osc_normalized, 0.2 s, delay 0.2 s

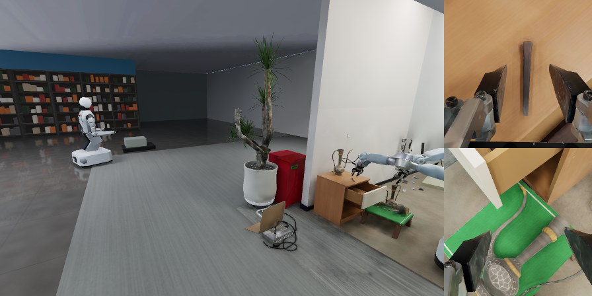R 486 -153 449, 35 43 -83, 78 -63 0, 69. L 716 143 501, 42 -38 -82, -68 -74 0, 39. Camera -285 2298 1271, 83 -50 -24, -51 -86 0

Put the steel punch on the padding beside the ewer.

[0.000, 0.000, 0.000, 0.000, 0.000, 0.000, -0.38, 0.015, -0.016, -0.073, -0.013, -0.003, -0.027, 0.44]
